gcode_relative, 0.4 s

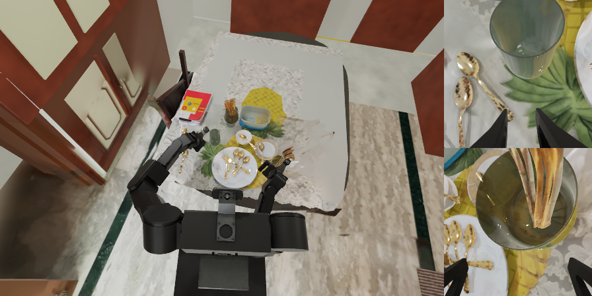R 373 -239 119, 60 -3 -80, -52 -78 -36, 99. L 553 137 90, 46 -37 -81, -75 -65 -12, 27. Camera -132 13 1248, 49 1 -87, 4 -100 1

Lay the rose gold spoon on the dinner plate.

T2 G91 G1 X23.0 Y38.5 Z-7.8 A-1.6 B0.1 C-0.6 S28.0
